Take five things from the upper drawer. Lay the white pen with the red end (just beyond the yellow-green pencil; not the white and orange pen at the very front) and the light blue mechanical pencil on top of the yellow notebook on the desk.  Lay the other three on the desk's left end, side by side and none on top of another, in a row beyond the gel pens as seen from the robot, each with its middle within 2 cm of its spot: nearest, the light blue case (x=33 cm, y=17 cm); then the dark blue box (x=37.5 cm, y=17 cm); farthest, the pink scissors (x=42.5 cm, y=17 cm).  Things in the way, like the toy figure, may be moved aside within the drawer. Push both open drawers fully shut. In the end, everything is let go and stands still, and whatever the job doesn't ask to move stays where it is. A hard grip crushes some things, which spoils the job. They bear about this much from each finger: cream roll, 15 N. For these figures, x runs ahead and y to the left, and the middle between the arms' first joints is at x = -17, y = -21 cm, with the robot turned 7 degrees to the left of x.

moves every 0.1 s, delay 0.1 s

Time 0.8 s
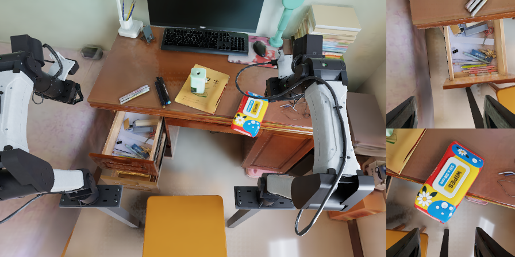C560 R562645363494588547599498515035 L402653368506592539595506469056

R473519497502494502500 L507527497501521502500
R473520497502494502500 L507527497500521502500
R473520496501494502500 L507527498500521502500
R474520496501494502500 L507528499501521502500
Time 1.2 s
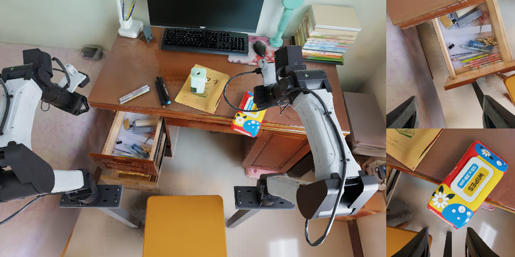C560 R553652363488587547597500524033 L403664367511593534587508451056

R474520497501493502500 L507530499500521502500
R474520496501493502500 L507532498499521502500
R474520496501493502500 L507532499498521501500
R473520496501493502500 L508533500498521501500
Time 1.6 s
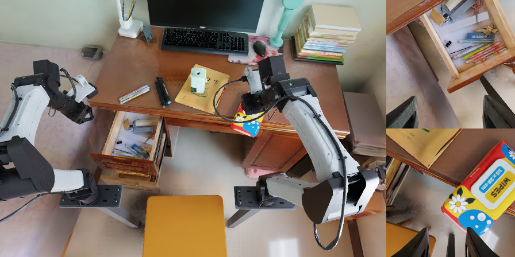C560 R544660363483587546594501534033 L404675366514595530576509436056

R474520496501493502500 L509533500498521501500
R474521496501494502500 L509533499498521501500
R474521496500494501500 L509532499498521501500
R474522496500493501500 L510533500498521501500
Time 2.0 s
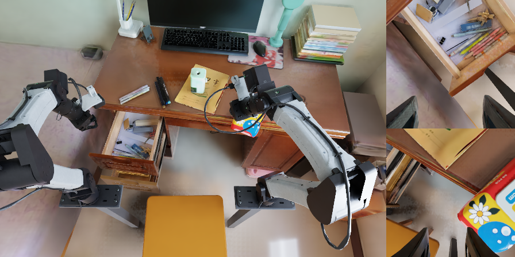C560 R535666362477586546591502542033 L405687365516596523564508423056

R474524497500493501500 L510533500498521501500
R474525497499493501500 L509533499498521501500
R474525496499493501500 L508533499498521502500
R474525496499493501500 L508534499498521502500
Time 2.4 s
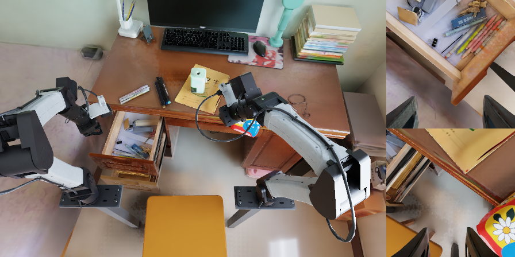C560 R526673363471585545586503550033 L407698364517597517548507412056

R474525495499493501500 L507534498497521502500
R473525495499493501500 L506534498497521502500
R473525495499492501500 L506534498497521503500
R473525494499492501500 L506534499497521503500
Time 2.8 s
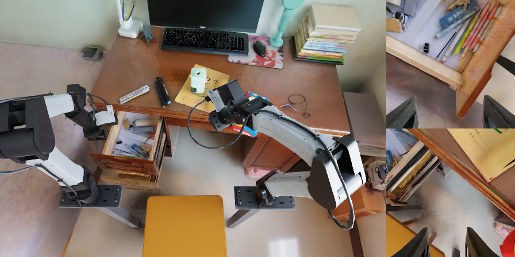C560 R517681363467584543582503558033 L409710364517598510530504405056

R474525494499492501500 L506534498497521503500
R474525494499492501500 L505535498497520503500
R474525493498492501500 L505535498497520503500
R482518493498494501500 L505535498497518502500
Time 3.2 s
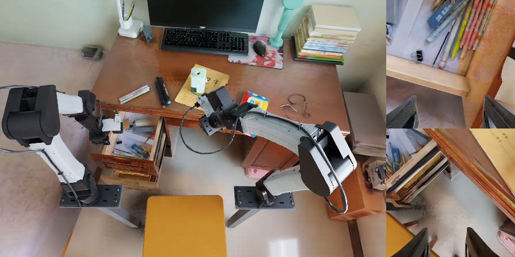C560 R509688363463583541577503564033 L411722364515599503511501401056

R490511493498496500500 L504534497498516502500
R495504495 L503534498498513501500
R495502496 L503534497498510501500
R495502496 L502534493499507500500
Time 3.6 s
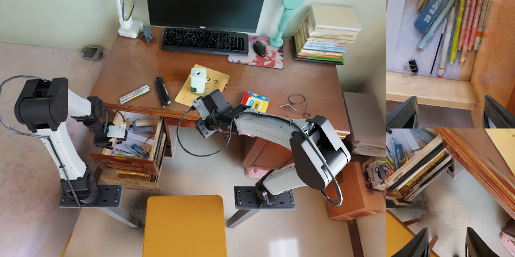C560 R508690362463584539576503565033 L411734363513599499498499400056

R495502496 L501531490499504500500
R496502497 L500521481498503499500
R497501497 L499512477
R499501498 L499505477
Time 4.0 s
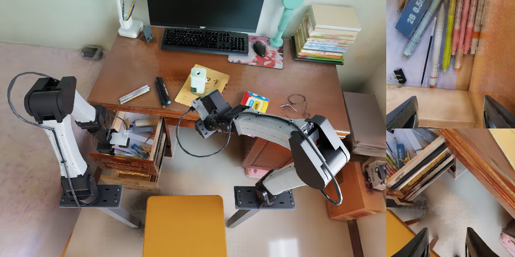C560 R507691362462584538575504566033 L411742360513599500495501400056

R499501498 L498503474
L498501470
L497501465496500499500
L497501470496500499500
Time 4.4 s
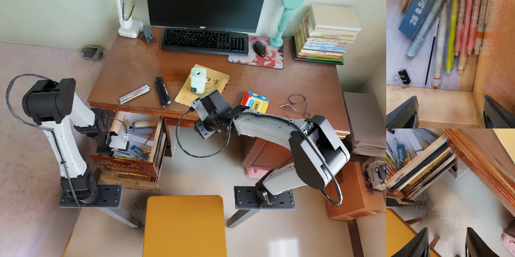C560 R507691361461584538574504567033 L411742357513599503493504400055

L498501472496500499500
L498501475496500499500
L498500477497500499500
L498500480497499499500
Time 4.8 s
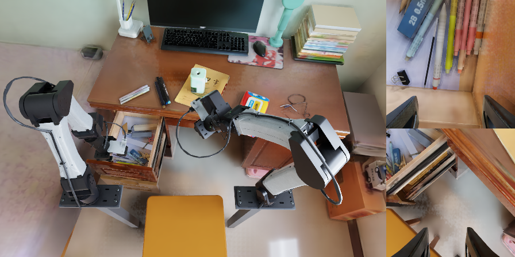C560 R506691361461584538574504567033 L410742352513599502493503400055

L498500480497499499500
L498500481497500500500
L498500481497500500500
L498500480497500500500
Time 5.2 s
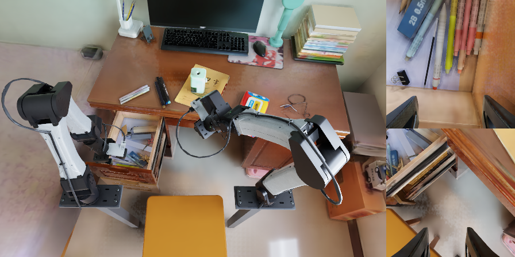C560 R506691361461584538574504567033 L410742350513599503493504400055

L498501479496499500500
L498501479495499499500
L498502479494499499500
L499502479494499500500
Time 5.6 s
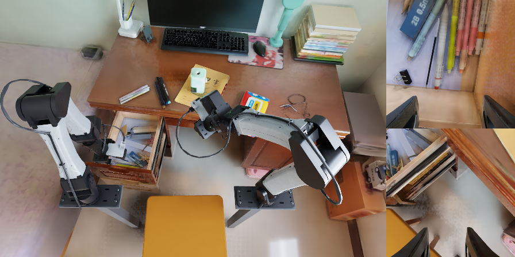C560 R506691361461584538574504567033 L410742350514599505493506400055

L499502479494500500500
L499502479494500500500
L499502479494499500500
L499502479494499500500
L499502479494499500500
L501502490494499500500
L502502502495499499500
L506504511496498496500
L508505523499497493500
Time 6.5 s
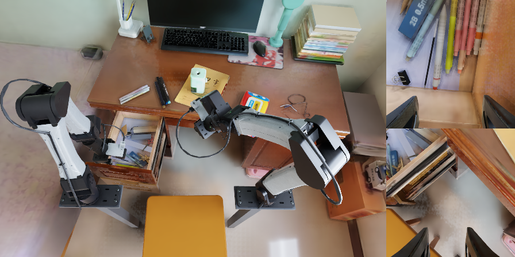C560 R506691361461584538574504567033 L410742350514599501493502400055

L512505533503495489500
L517504539507495484500
L521506538508494481500
L523507538509494480500
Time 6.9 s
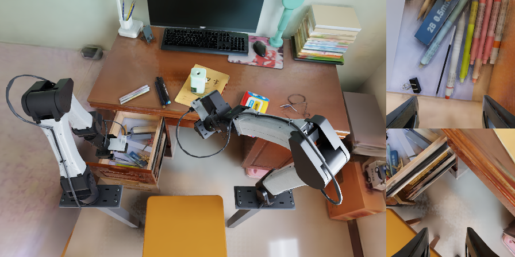C560 R506691361461584538574504567033 L413745358523597504497505400055

L522508539509493479500
L521508538508493478500
L520510537508493478500
L520510537509493478500
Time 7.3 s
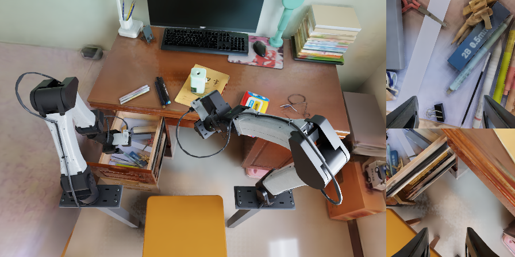C560 R506691361461584538574504567033 L418750369539591514504513401055

L516505526506494482500
L514504522505495483500
L512504523505495484500
L511505524505495485500
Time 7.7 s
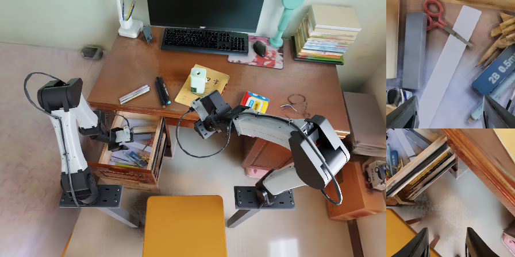C560 R506691361461584538574504567033 L422754376550584521511518402055

L509501517504496487500
L508500515503497488500
L507501515504497489500
L506502516504497490500
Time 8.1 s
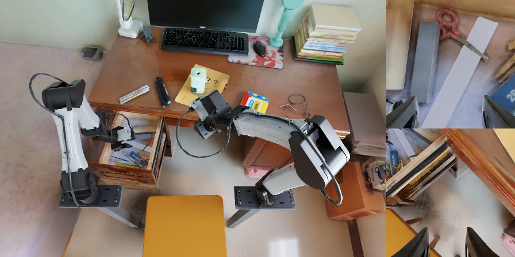C560 R506691361461584538574504567033 L424756380556579525515520403055

L506501514503497491500
L505501514503498491500
L505501514503498491500
L506501513503498491500
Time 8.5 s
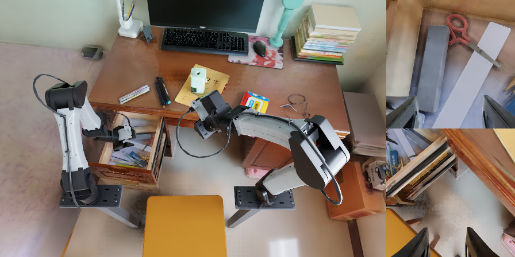C560 R506691361461584538574504567033 L426757382559576527518521404055

L505499511503498492500
L503497508502499493500
L503496507502499494500
L502496507502500495500
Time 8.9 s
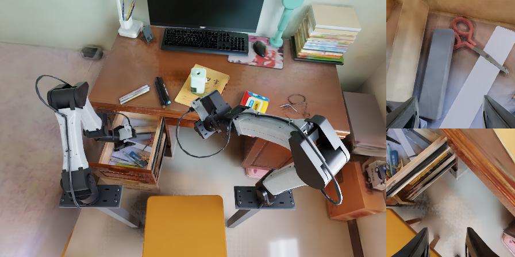C560 R506691361461584538574504567033 L426758383561574529520521404055

L502497506501500496500
L501497506501500496500
L501498504501499496500
hold
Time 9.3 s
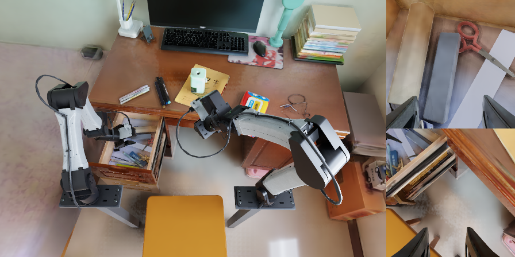C560 R506691361461584538574504567033 L427757385563572530520522405055

hold
hold
hold
hold
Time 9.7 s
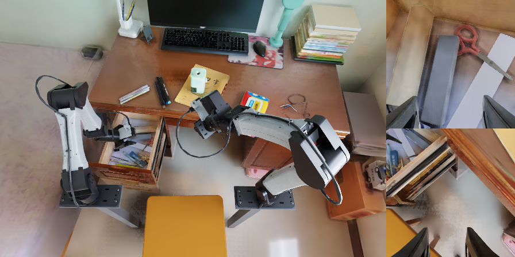C560 R506691361461584538574504567033 L427757385564571530521521405055

hold
hold
hold
hold
L502505503501500501485
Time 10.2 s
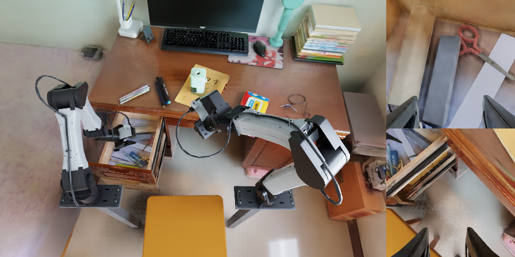C560 R506691361461584538574504567033 L427757385564571530522521405055

L504510506502501501485
L507514507501501501492
L510515506501501501500
L512514506
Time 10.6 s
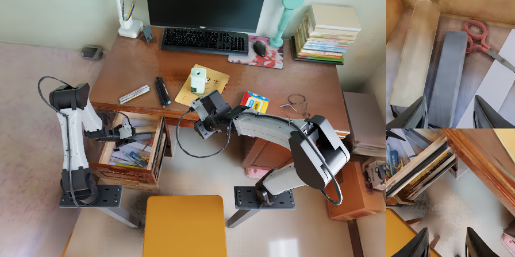C560 R506691361461584538574504567033 L427760388564570533522525406040

L513514504
L509510502
L507509502
L507508503
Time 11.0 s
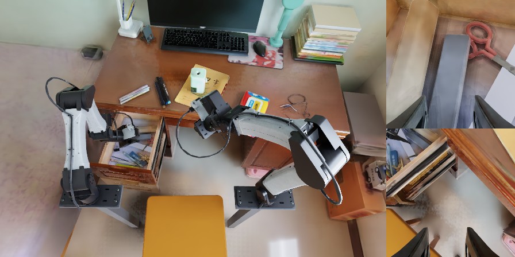C560 R506691361461584538574504567033 L430763389564569533522524406040

L508509503
L509509502
L508509502
L508509503
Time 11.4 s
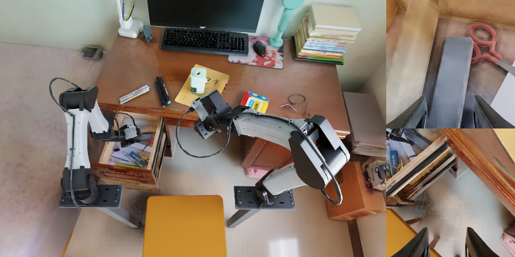C560 R506691361461584538574504567033 L432765390564569533522525406040

L506508502
L505506501
L503504500
L503503500
